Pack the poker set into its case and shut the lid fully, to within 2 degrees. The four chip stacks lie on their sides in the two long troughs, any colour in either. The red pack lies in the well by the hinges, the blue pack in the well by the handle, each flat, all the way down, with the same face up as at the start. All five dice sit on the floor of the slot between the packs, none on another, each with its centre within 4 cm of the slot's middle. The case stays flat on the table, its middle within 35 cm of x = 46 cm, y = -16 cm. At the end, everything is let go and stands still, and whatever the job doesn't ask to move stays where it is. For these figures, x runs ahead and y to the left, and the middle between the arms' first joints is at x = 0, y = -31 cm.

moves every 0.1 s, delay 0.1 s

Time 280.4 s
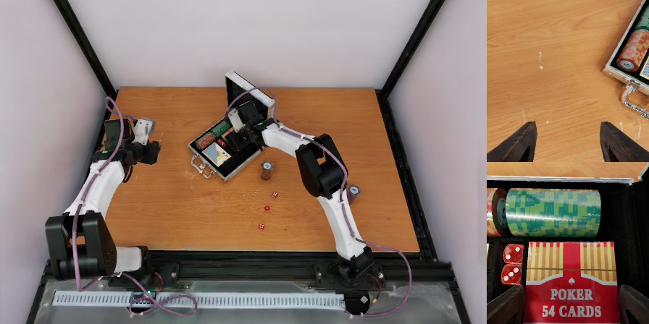C558 R489729417458578547572497569071 L423702388514573567597501478046

R501498502
R500497503
R500497503
R500497503
R499481502
R498464500
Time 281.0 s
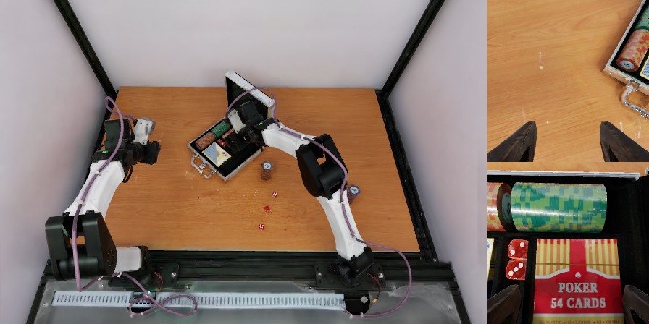C558 R489729416458578546572498570072 L423702388514573567597501478046

R495449486502501500490
R492435476503501502490
R490445464504500502482
R489465455503500501487
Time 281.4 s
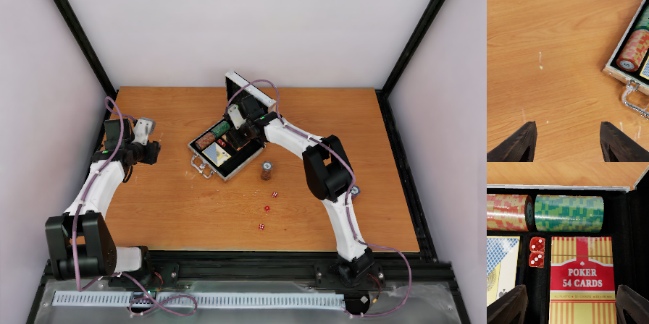C558 R489716412457578545571498571061 L423702388514573567597501478046

R493492453500502499492
R497509471499503498500
R498512476500504499488
R497507476502505500488
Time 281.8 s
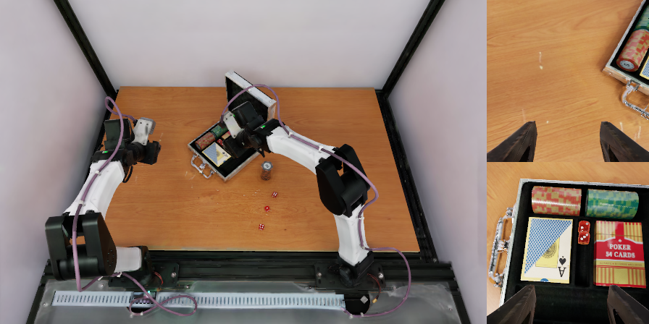C558 R487711396456579542568499573048 L423702388514573567597501478046

R496503468504504501492
R491494479505504503500
R493493480506503504500
R499497481506504504500
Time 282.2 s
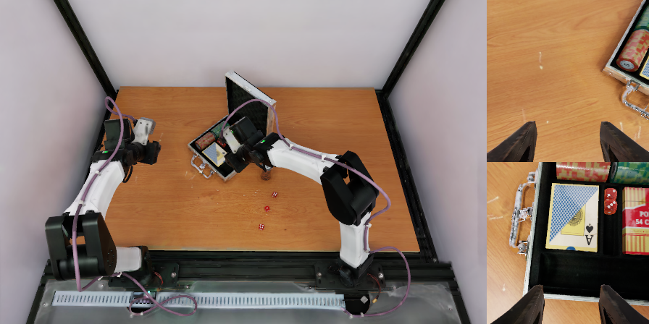C558 R488713384457581540567500574039 L423702388514573567597501478046

R506506472505504503500
R501503480505504502500
R504500485506504503500
R511499488506504504500
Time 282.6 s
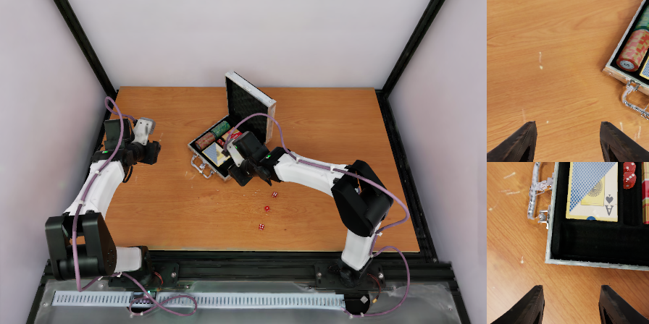C558 R491715373457581539567500574039 L423702388514573567597501478046

R522505481505504503500
R529505484505503503500
R530503491505503504500
R533504497505503504500
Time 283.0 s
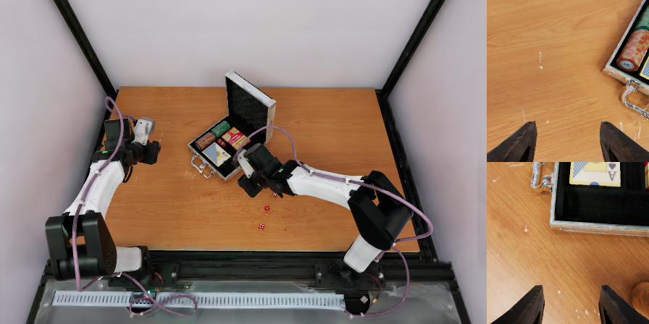C558 R500718364456581540568500574039 L423702388514573567597501478046

R522502504505502503500
R524504506504501503500
R524505506504500503500
R530508504503500502500
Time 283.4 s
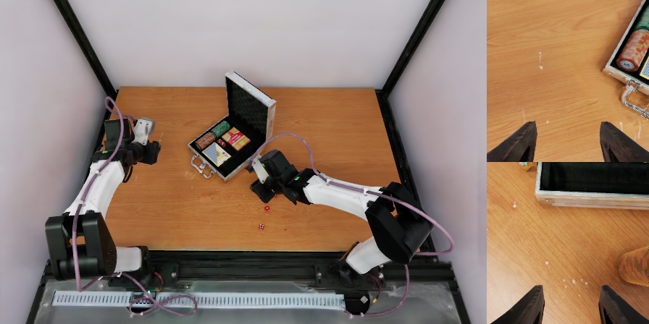C558 R509719362456579542569500572039 L423702388514573567597501478046

R527507504503500501500
R517506505504499502500
R511509505504498502500
R509511505503499501500
